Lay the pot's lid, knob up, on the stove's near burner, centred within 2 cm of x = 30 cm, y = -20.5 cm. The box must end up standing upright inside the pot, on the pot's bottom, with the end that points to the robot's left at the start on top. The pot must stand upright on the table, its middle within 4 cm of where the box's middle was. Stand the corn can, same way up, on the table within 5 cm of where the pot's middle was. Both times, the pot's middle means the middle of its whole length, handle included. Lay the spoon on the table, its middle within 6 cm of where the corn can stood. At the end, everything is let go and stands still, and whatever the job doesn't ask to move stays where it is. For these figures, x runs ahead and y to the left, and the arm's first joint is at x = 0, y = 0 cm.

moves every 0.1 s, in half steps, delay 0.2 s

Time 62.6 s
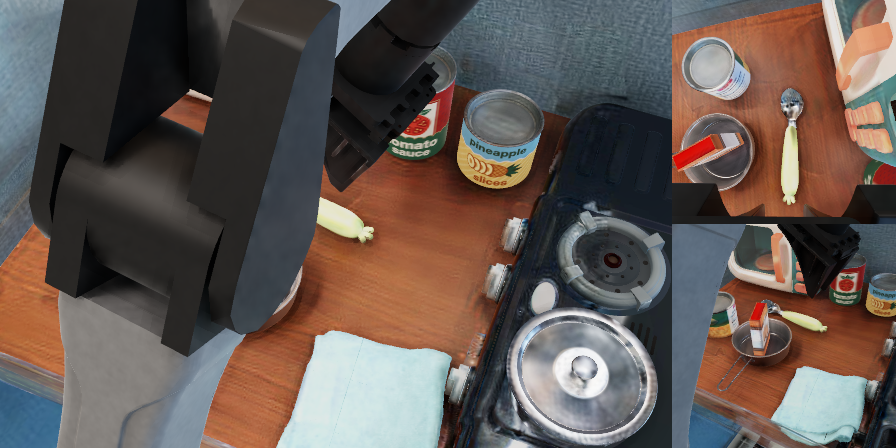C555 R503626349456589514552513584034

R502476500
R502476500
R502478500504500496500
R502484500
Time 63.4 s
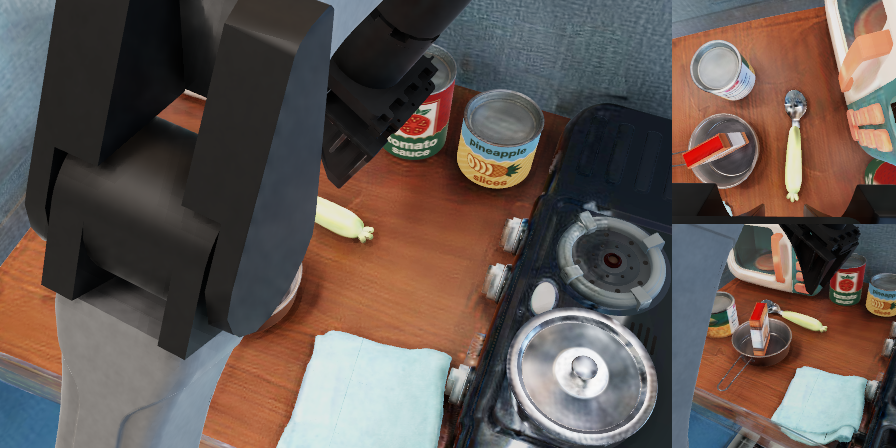C555 R503624349456589515552512585034

hold
hold
hold
hold
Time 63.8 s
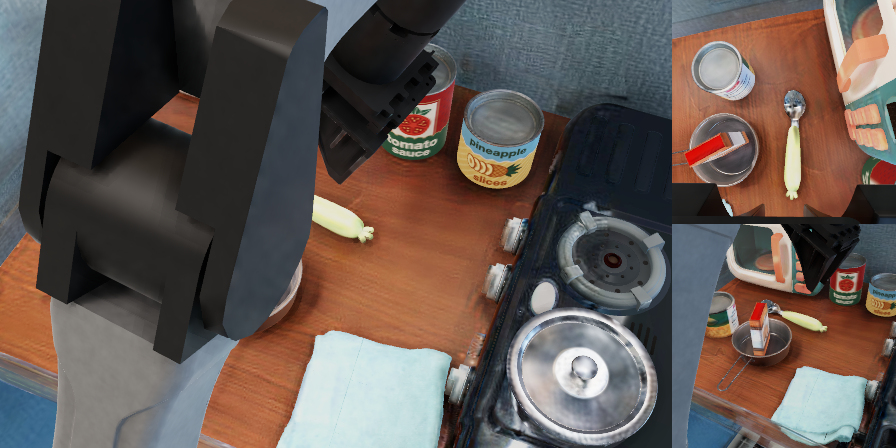C555 R503623349457589515552511585034

hold
hold
hold
hold
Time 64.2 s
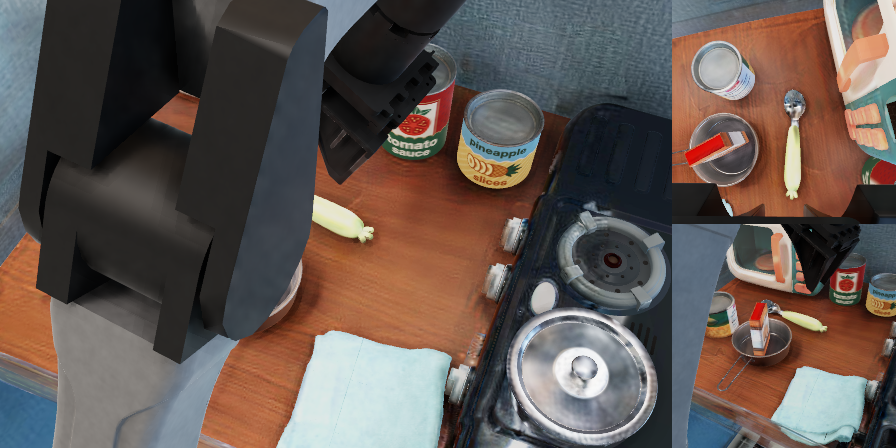C555 R503623349457589515552511585034

hold
hold
hold
hold
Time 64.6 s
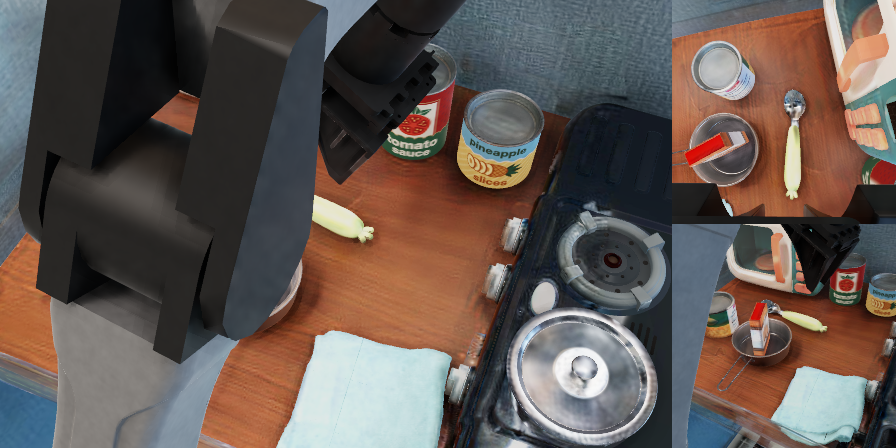C555 R503623349457589515552511585034

hold
hold
hold
hold
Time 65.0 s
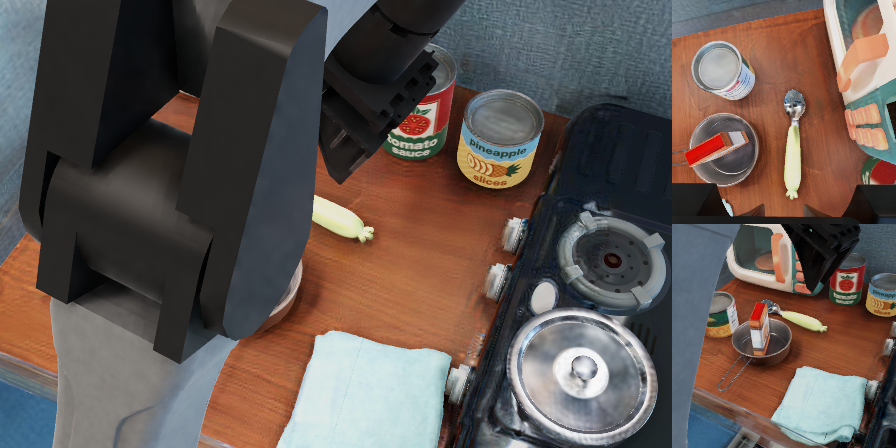C555 R503623349457589515552511585034

done
